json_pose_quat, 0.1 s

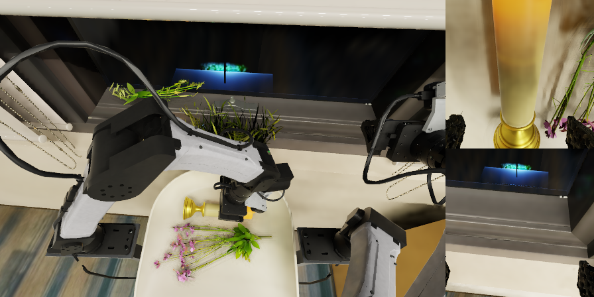R 190 -349 240, 84 1 -54, 1 -100 -1, 94. L 109 -17 -26, 0 29 -96, -100 1 0, 75. Camera -79 -23 573, 54 2 -84, 2 -100 -1
{"right": {"position": [0.190, -0.349, 0.240], "rotation": [0.006, -0.877, -0.004, -0.481], "gripper": 0.094}, "left": {"position": [0.109, -0.017, -0.026], "rotation": [0.105, -0.695, 0.703, 0.104], "gripper": 0.075}}

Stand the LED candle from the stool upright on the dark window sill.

{"left": {"position": [0.106, -0.005, -0.023], "rotation": [0.121, -0.692, 0.700, 0.126]}}
